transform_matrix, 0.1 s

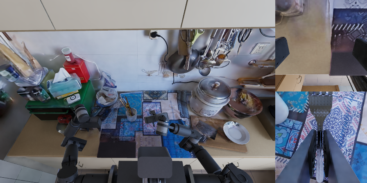R 462 -53 122, 50 14 -85, 25 -97 -1, 7. L 367 406 98, -3 -2 -100, -1 -100 2, 86. Camera -48 46 1062, 64 2 -77, 1 -100 -2
right matrix: 0.827 0.255 0.502 0.462 0.212 -0.967 0.141 -0.053 0.521 -0.010 -0.853 0.122; gripper: 0.007
left matrix: 1.000 -0.008 -0.028 0.367 -0.009 -1.000 -0.017 0.406 -0.028 0.017 -0.999 0.098; gripper: 0.086

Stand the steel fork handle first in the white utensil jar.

right matrix: 0.691 0.395 0.605 0.472 0.294 -0.918 0.265 -0.016 0.661 -0.005 -0.751 0.147; gripper: 0.000
